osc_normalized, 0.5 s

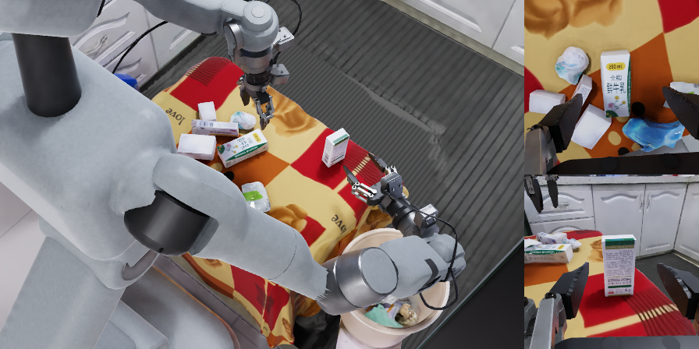R 507 -244 625, 36 93 -12, 93 -36 -1, 72. L 433 16 663, -5 2 -100, -35 -94 0, 78. Camera -207 -530 1810, 39 32 -86, 63 -78 0

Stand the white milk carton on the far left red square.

[0.000, 0.000, 0.000, 0.000, 0.000, 0.000, -0.43, 0.019, 0.001, -0.340, 0.018, 0.087, -0.035, -0.46]
